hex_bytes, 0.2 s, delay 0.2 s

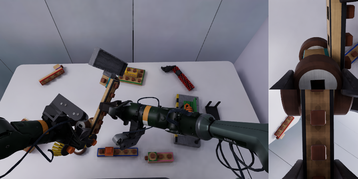R -88 479 251, -90 27 34, -40 -81 -42, 31. L -167 504 195, 42 81 41, 80 -11 -59, 51. Camera 704, 0 83 55, 100 0 0

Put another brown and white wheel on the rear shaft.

80780D7FD800800800FEB800800800800800800D93
